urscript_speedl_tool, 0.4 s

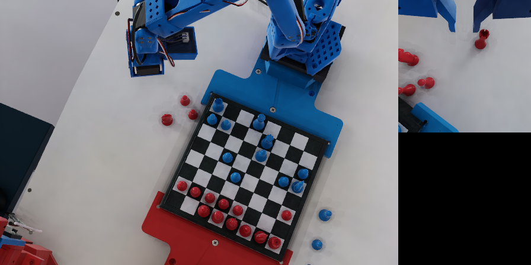R -77 673 276, -7 100 -3, -10 3 99, 13. Camera 725, 0 97 26, 100 0 0

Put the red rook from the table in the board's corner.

speedl(in_tool([0.016, 0.048, 0.020, -0.01, -0.06, 0.25]), a=5)
rq_move(210)
